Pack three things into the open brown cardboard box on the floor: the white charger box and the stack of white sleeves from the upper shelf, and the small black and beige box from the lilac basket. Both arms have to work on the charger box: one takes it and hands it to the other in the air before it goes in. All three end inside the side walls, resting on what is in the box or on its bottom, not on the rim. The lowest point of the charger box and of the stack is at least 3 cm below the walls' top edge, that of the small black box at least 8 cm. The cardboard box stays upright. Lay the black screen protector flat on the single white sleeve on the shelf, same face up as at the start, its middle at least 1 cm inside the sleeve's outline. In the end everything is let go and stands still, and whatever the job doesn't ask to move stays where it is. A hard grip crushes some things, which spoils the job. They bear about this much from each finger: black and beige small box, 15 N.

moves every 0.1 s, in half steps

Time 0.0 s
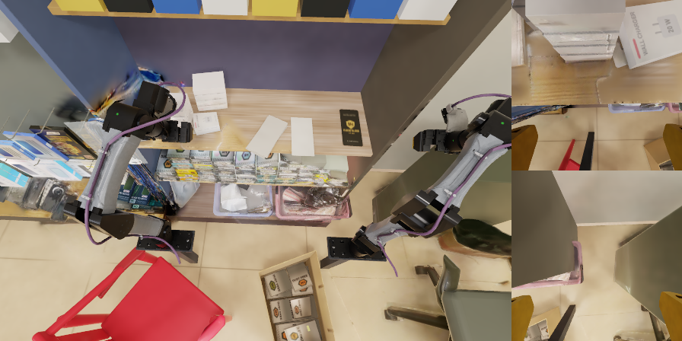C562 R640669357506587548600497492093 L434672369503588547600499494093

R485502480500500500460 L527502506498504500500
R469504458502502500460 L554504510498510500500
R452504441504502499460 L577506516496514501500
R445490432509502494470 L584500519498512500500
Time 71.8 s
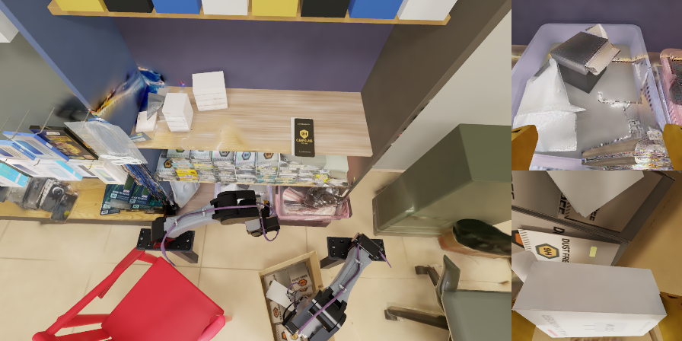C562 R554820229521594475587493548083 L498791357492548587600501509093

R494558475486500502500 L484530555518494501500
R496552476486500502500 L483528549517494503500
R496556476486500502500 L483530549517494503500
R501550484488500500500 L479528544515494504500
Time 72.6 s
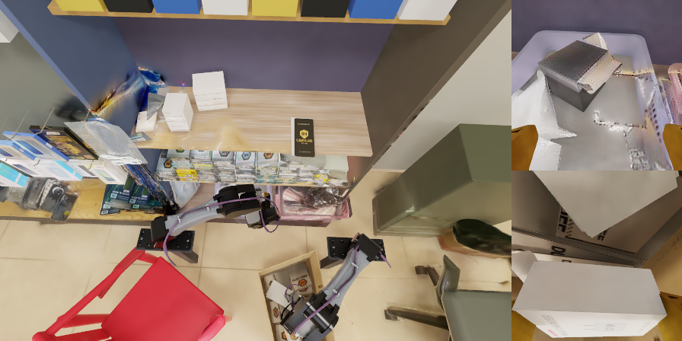C562 R553831228520594474587495548083 L499796368489543590599499512093

R504532485490500500500 L473522524511494504500
R504532485488500500500 L473522524511494504500
R504532485488500500500 L473522524511494502500
R506526487490500500500 L473520519511494502500
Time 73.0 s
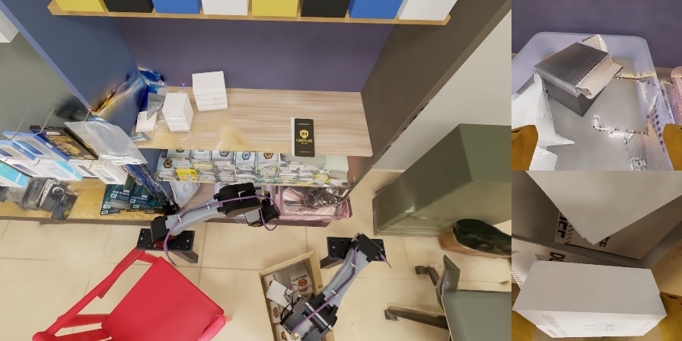C562 R553834228520594473587495548083 L499797370489542590599499513093

R506522487490500500500 L472518513511494502500
R504516487490500500500 L475516508509494503500
R504516487490500500500 L475516508509494503500
R506516487490500500500 L475516508509494503500
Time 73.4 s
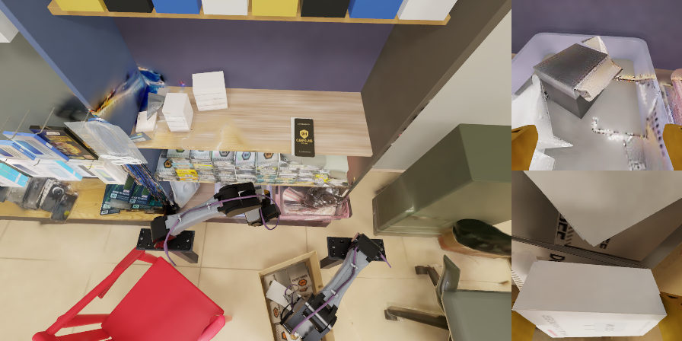C562 R552835228520594473587495548083 L499797371489541590599499513093

R506516489489500498500 L471518507509494505500
R506512489491500497500 L472516504507496505500
R505506491494500499500 L485508504504498501500
R498500490 L497498505
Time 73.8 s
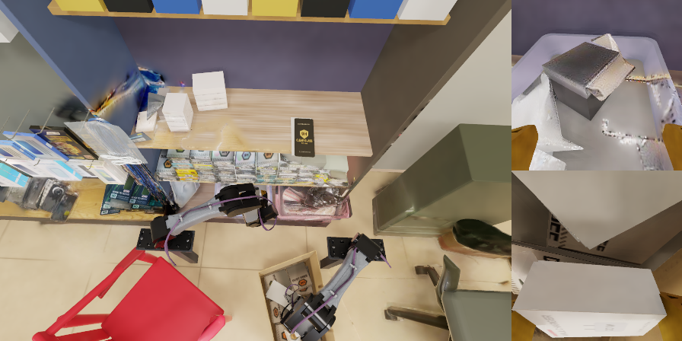C562 R554837227521593470587496548083 L496799372486538591599501515093

R497498492 L500496502
R497500496
L495500497
L495502497
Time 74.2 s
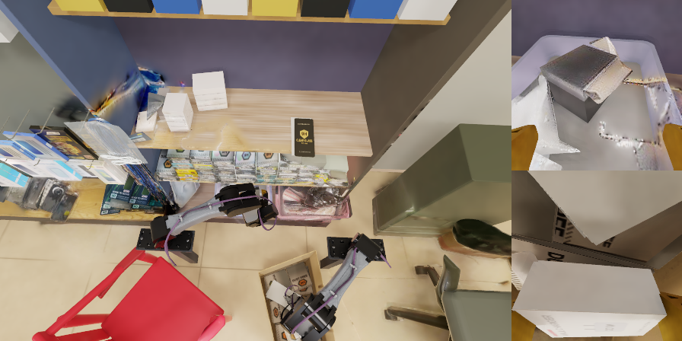C562 R553836226521593469587497548083 L496799372486538592599499515093

L495502497
hold
hold
hold
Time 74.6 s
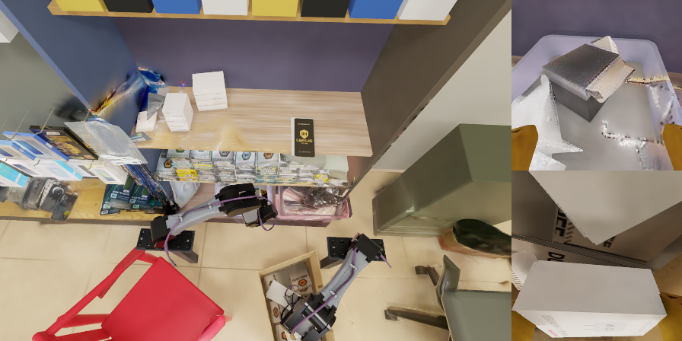C562 R553836226521593469587497548083 L495799372486538592599500515093

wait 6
R502506502
R502512502
R502514502
R500516502
R500514500
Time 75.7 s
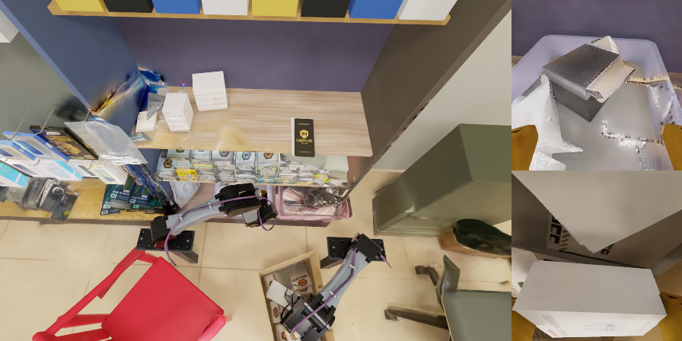C562 R553839226521593469587496548083 L495799372486538592599500515093

R498514498
R498514500
R500516500
R500514502
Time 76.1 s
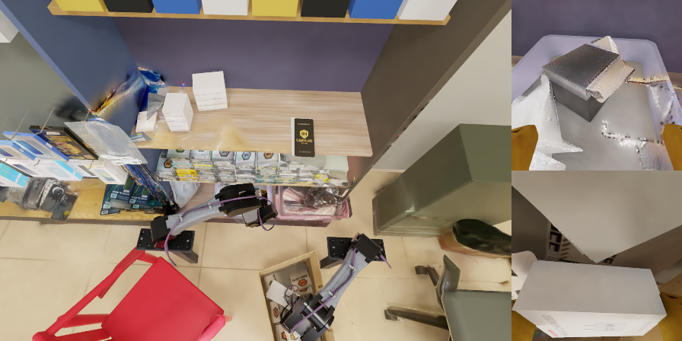C562 R553841226521593469587497548083 L495799372486538592599500515093

R500514502
R500500500
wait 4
R500498500
R500498500500500500514
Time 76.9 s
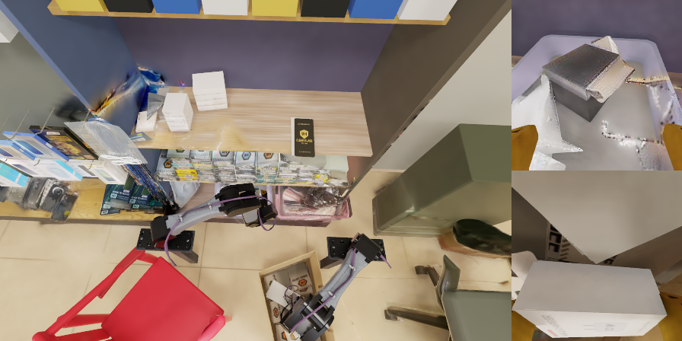C562 R553841226521593469587497548084 L495799372486538592599500515093

R500498502500500500511
R500498500500500500508
hold
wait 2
R500472502
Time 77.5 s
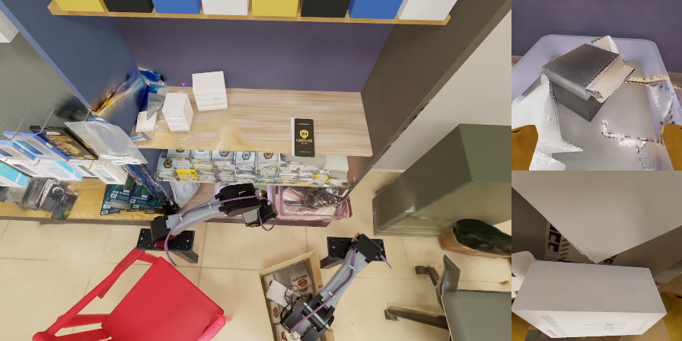C562 R553841226521593469587497548092 L495799372486538592599500515093

R500446502
R495408497
R483378484
R474364474493500507500
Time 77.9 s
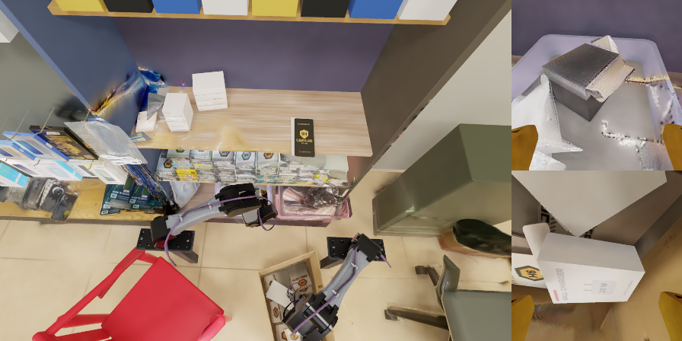C562 R555829228522593470587495548092 L495799372486538592599500515093

R474362476495500505500
R484366486
R495372497
R500382502
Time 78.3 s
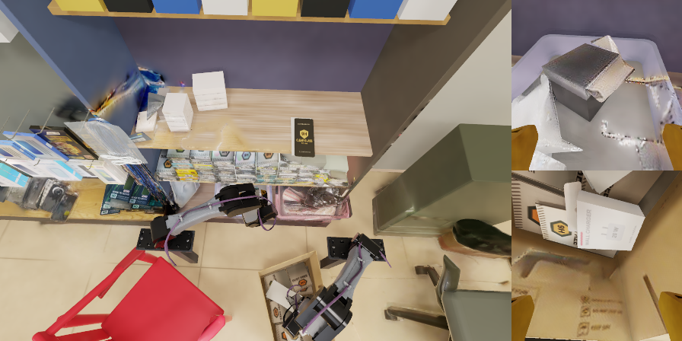C562 R552809225520593468587498548092 L495799372486538592599500515093

R501392504
R503428506
R503460506
R506484509
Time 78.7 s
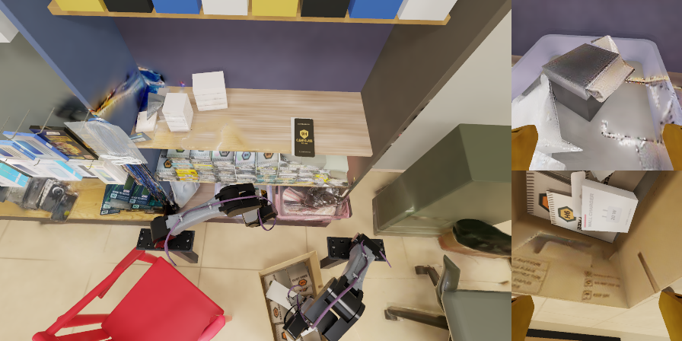C562 R552799225520593468587498548092 L495799372486538592599500515093

R508490511
R505490507
R503490506
R500488502
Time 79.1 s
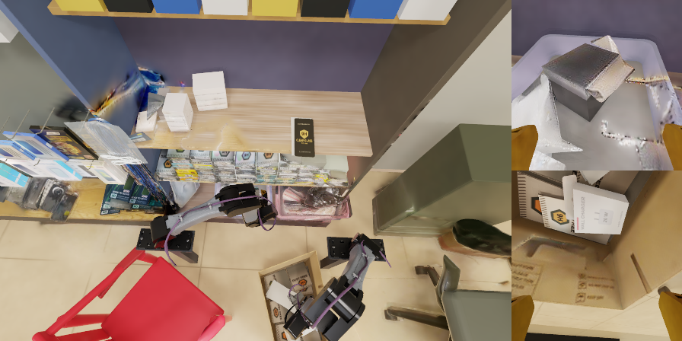C562 R554799226522593470587495548092 L495799372486538592599500515093

R495488497
R493490493
R495496495
hold
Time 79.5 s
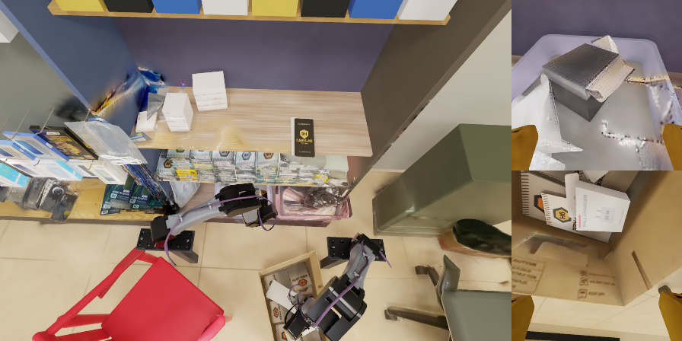C562 R553798226521593469587496548092 L495799372486538592599500515093

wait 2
L489504510497494509494
L478510518494488515494
L470512525491484520487
L462516530489482522487
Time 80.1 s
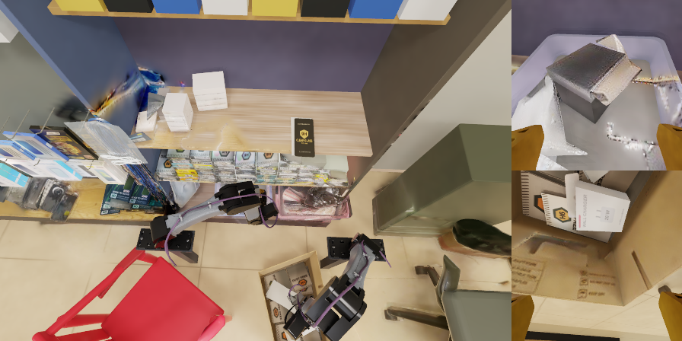C562 R553798226521593469587496548092 L494800374480540590598505519080

L452522528488480528487
L449526524487480530487
L447532521485480533487
L433542515484480537487
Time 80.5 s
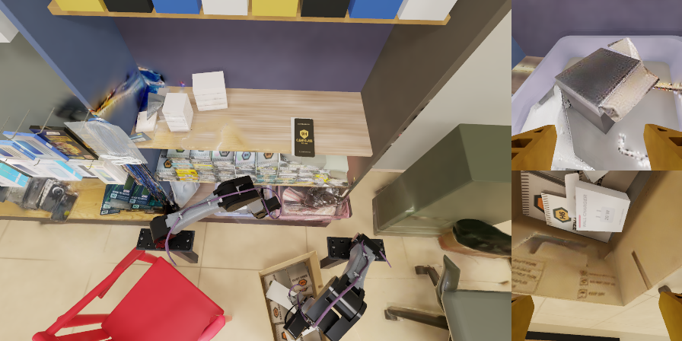C562 R553798226521593469587496548092 L491800379469541586595514527061

L426544520482480537487
L421542525484478537487
L431538525487482530487
L443538523492490524487
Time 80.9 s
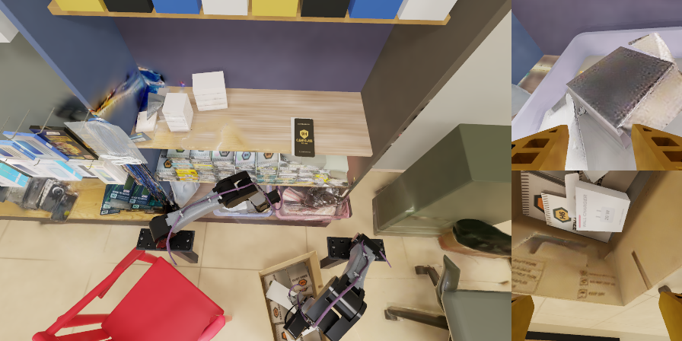C562 R553798226521593469587496548092 L485802384457543580590524536042

L453542509493496521487
L459546507493500519487
L471544509495502517487
L476542512498504514487
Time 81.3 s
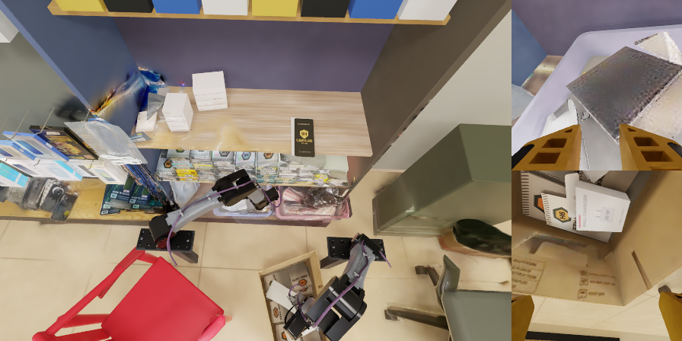C562 R553798226521593469587496548092 L484803387455543579589527536022

L486542514502504510487
L490540514503506508489
L494538515505506507493
L494538515505506505500
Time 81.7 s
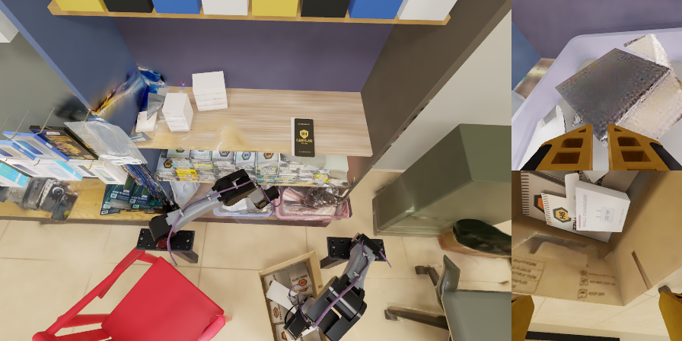C562 R553798226521593469587496548092 L486804389458542580590526534006

L495538517505506505500
L497536519507504505500
L497536521507504503500
L497536521506504501500
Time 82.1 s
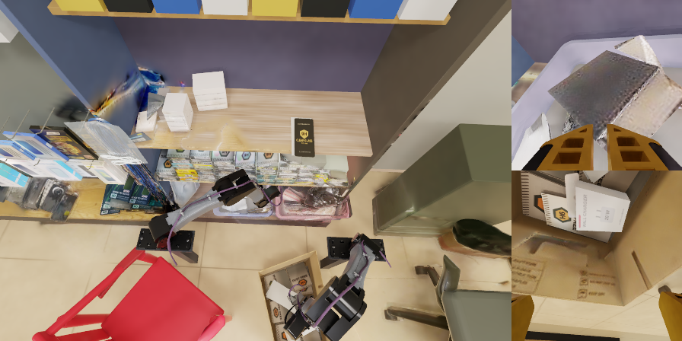C562 R553798226521593469587496548092 L489804392460540583592523533006

L495536519506506501500
L495538521506506501500
L497538521506506501500
L495540521506506501500
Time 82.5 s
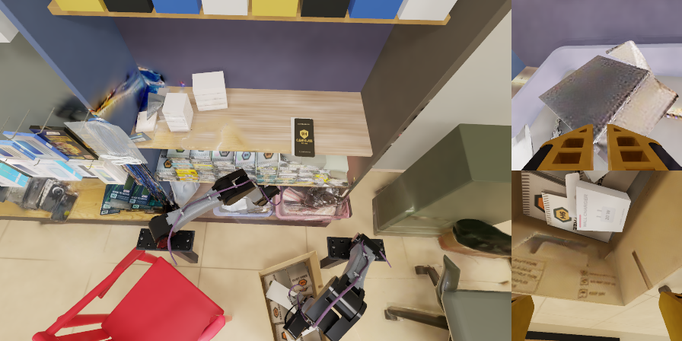C562 R553797225521593469587496548092 L491804396464538585593520531006

L497540521506506501500
L495540521506506501500
L495540521506506501500
L493540521506506499500
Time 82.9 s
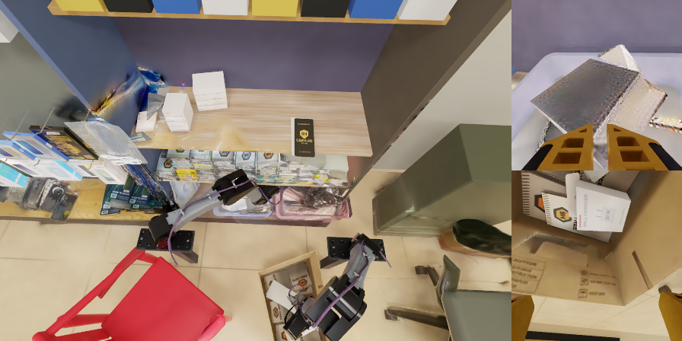C562 R553797225521593469587496548092 L493804399467535588594516529006

L494542523506506499500
L494542523506506499500
L494542523506508497500
L496536523506508497500
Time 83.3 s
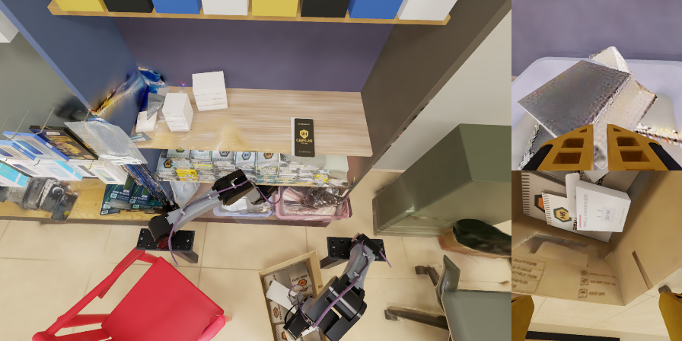C562 R553797225521593469587496548092 L495805403470533590595513527006

L496536523506508497500
L496536523505508495500
L492536515504506497500
L489536508
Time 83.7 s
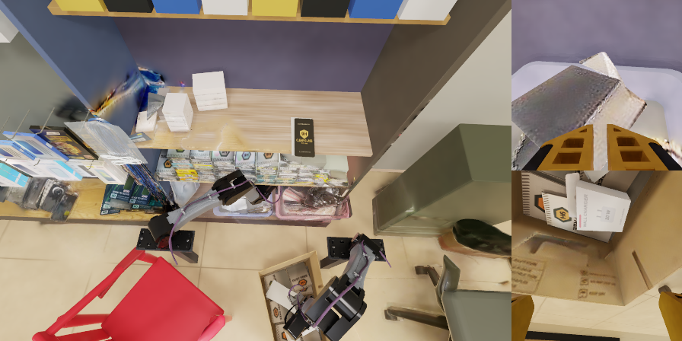C562 R553797225521593469587496548092 L497805406473531591596509525006

L489534492
L488530478500504500500
L490526465
L491524457498506500500
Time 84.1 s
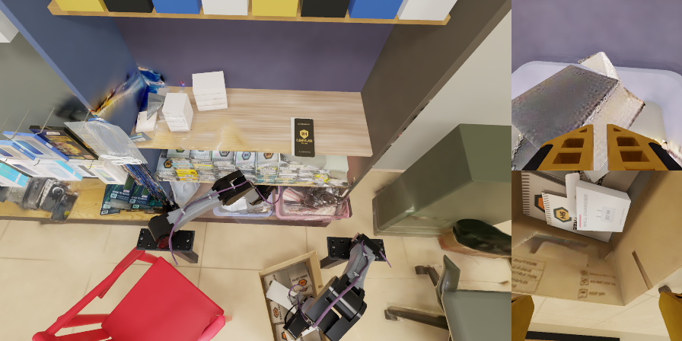C562 R553797225521593469587496548092 L496805405474530592597507525006

L488526461496504503500
L490522465498504502540
L491516471498502498540
L487514472498502498540
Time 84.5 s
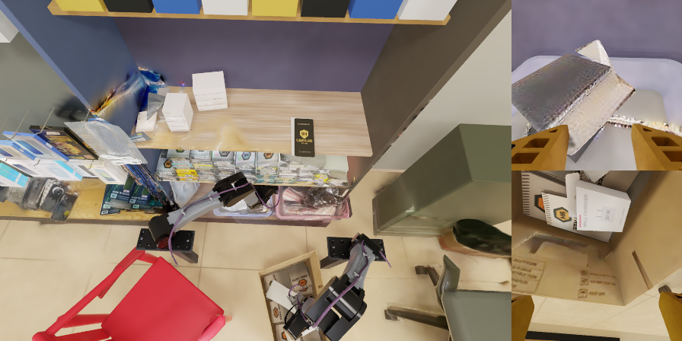C562 R553797225521593469587496548092 L496806400475531592597509523049

L491510481500502498540
L495508483499502496540
L503500483501502494521
L507496481503502491506
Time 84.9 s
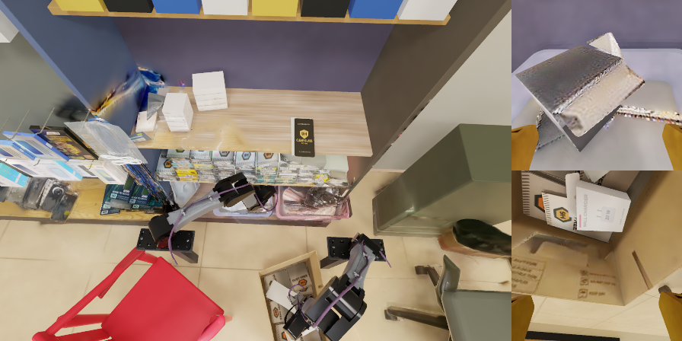C562 R553797225521593469587496548092 L493808397475532591597511523092

L512490484503502491500
L515488492505502491500
L514490498505502493500
L510492500503500493500
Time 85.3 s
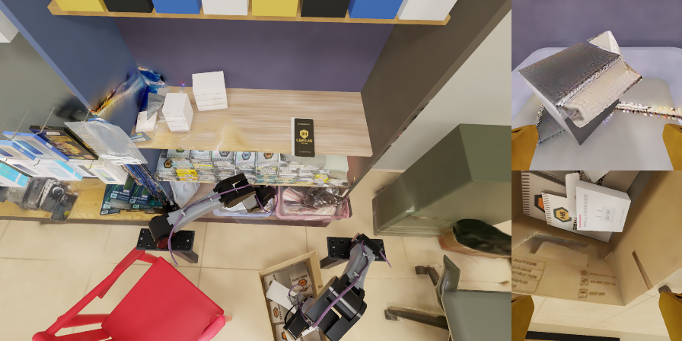C562 R553798225521593469587496548092 L493808396476533591597510522092

L510492500503500493500
L510492500503500493500
L508494501
L508494501
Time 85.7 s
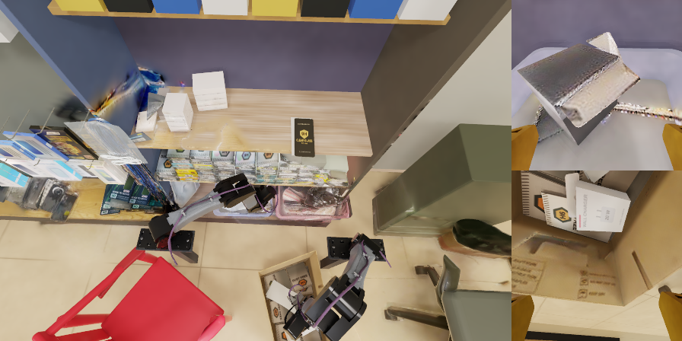C562 R553798226521593469587496548092 L494807396476532592597509522092

L506496501
L504496501
L504496501
L502496502
L502496502
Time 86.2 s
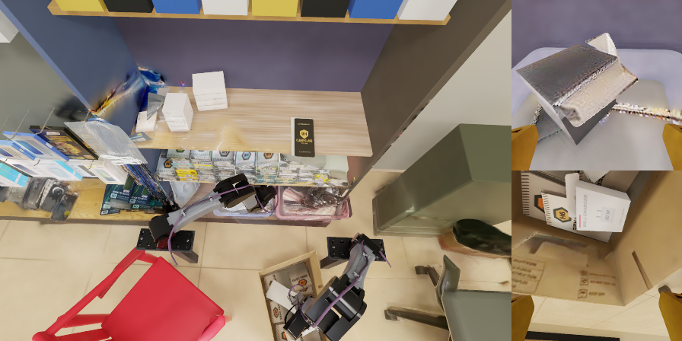C562 R553798226521593469587496548092 L494807396476532592597508522092

hold
hold
hold
hold
L494510499501494496494
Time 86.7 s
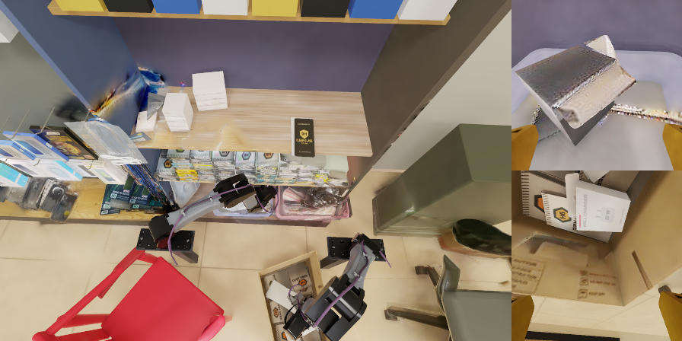C562 R553798226521593469587496548092 L495807396477532592597506522092

L488518500502488489494
L484526501502484486487
L476536500500480486487
L464546500497482492487
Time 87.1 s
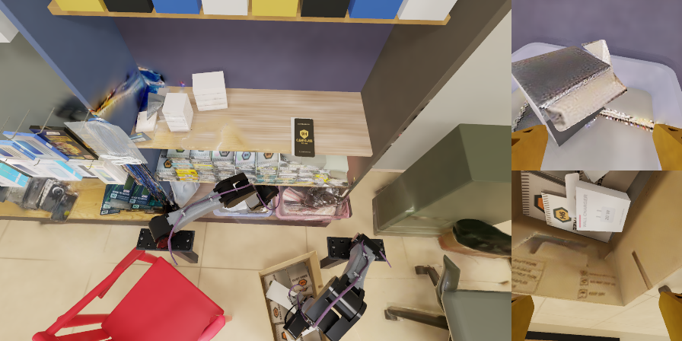C562 R553798226521593469587496548092 L498805398476532592596492527075

L454552501494484499488
L445560501490486504492
L441566501488488504500
L440570503487488506500
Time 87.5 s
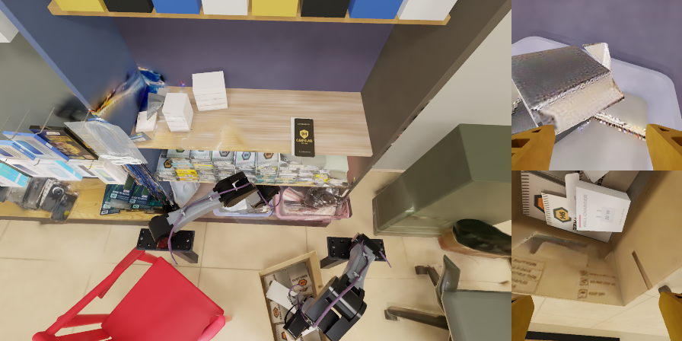C562 R553798226521593469587496548092 L497805400474533591593485532066

L442574503485490508500
L448574502485494510500
L445576501484496515500
L447576498484498515500
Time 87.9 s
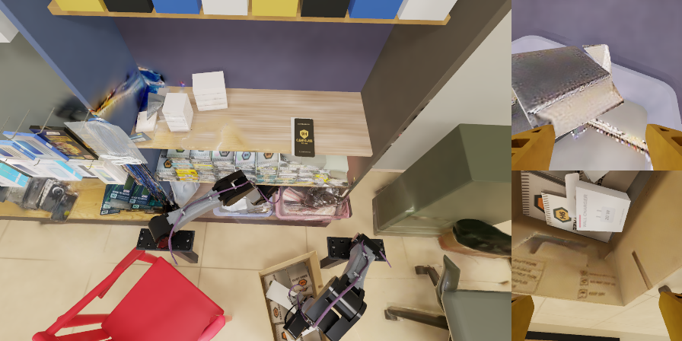C562 R553798226521593469587496548092 L497805403473533590592480535066

L451576496486500514500
L456576493488500512500
L464574491489500510500
L467572493491500507500
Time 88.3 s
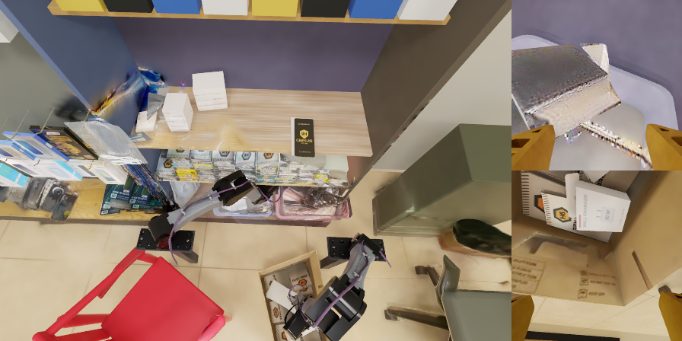C562 R553798226521593469587496548092 L498805405473532591591478535066

L468570493493500505500
L470566493494500503500
L473564494496500503500
L479554497500500500500
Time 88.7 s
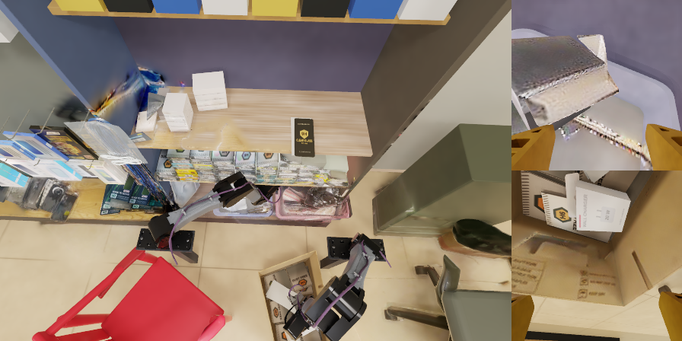C562 R553798226521593469587496548092 L499807405474532591591475535066

L486544502501500496500
L482542501
L480542501500500500500
L480546501500500500500
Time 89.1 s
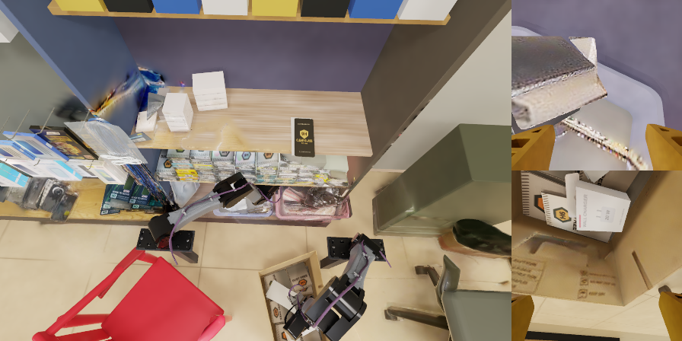C562 R553798226521593469587496548092 L501806407476530592589469533066

L478550499
L478548499498500502500
L480548499498500500500
L478548499
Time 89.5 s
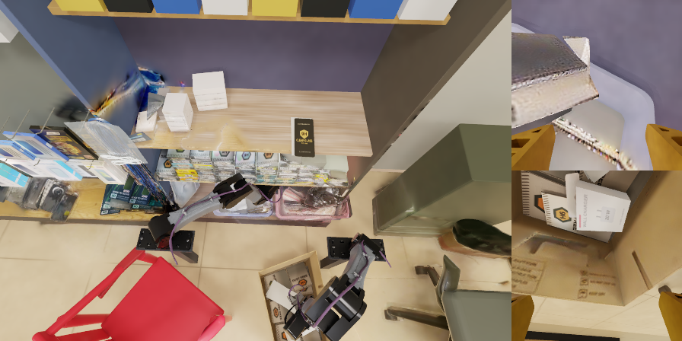C562 R553798226521593469587496548092 L503805408477528593588464532066

L473550496497500505500
L468552493495500507500
L466554491493500509500
L466554491493500509500
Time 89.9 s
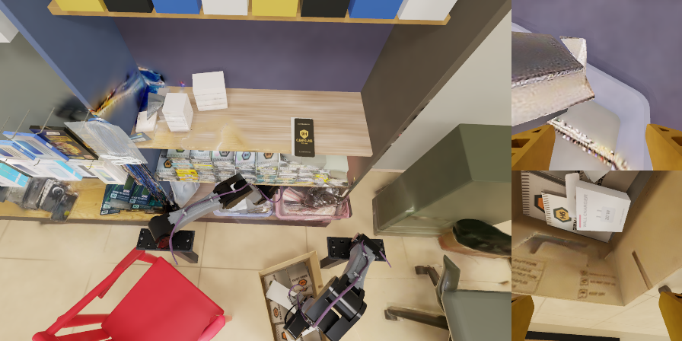C562 R553798226521593469587496548092 L503805408477527594587462532066

L466552491491500509500
L468548493491500509500
L479532495493500509500
L491516497497500505500
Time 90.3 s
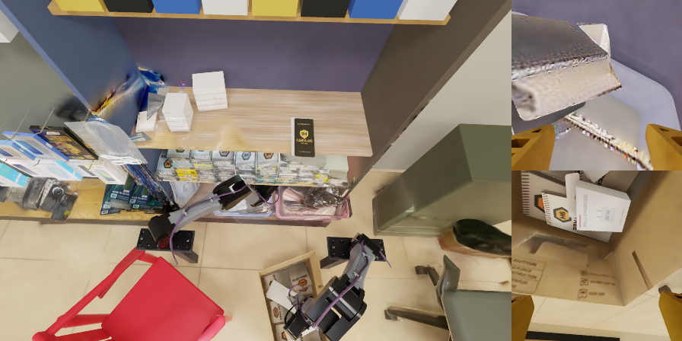C562 R553798226521593469587496548092 L499812407476529593588465534066

hold
L504498499
hold
hold
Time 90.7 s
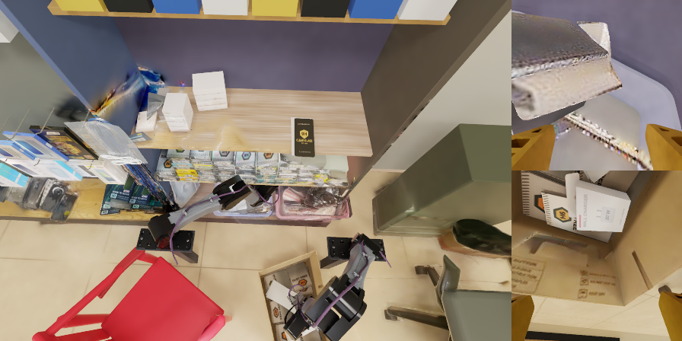C562 R553798226521593469587496548092 L499812407476529593588466534066

hold
hold
hold
hold
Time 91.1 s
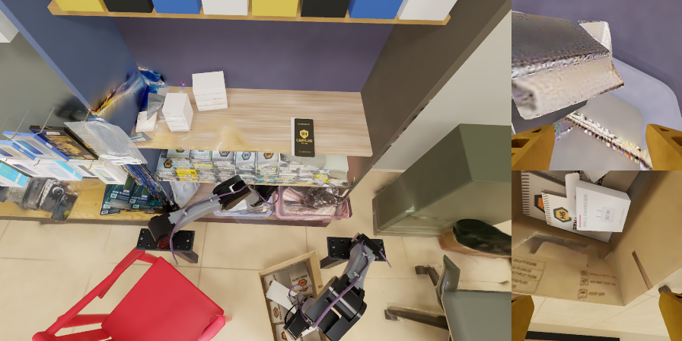C562 R553798226521593469587496548092 L499812407476530592588467534066

hold
L500496502502502498528
L496496503501504496528
L494494503503506491516
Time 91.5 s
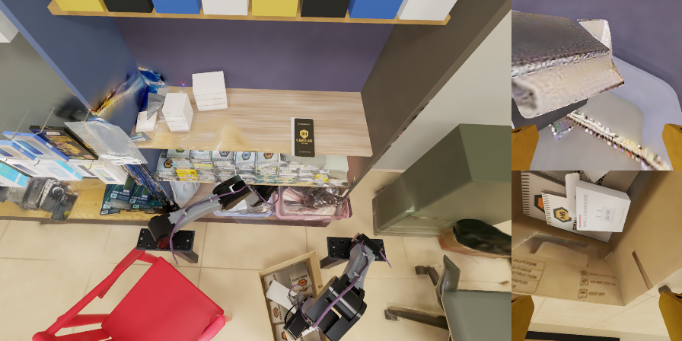C562 R553798226521593469587496548092 L498813407477530592589468533092

L495492505504506489500
L498482512507506483500
L503472520511506480500
L499474520508504489500
